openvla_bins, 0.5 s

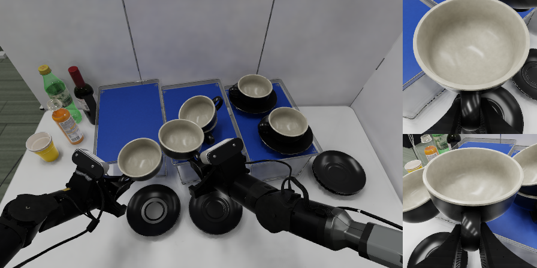R -6 63 579, -63 -28 73, 76 -41 51, 15. L -182 114 594, 46 -10 88, 81 45 -37, 15. Camera 732, 0 -61 -79

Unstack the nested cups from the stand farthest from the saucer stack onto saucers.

142 173 132 134 144 146 0 138 160 136 126 118 110 0
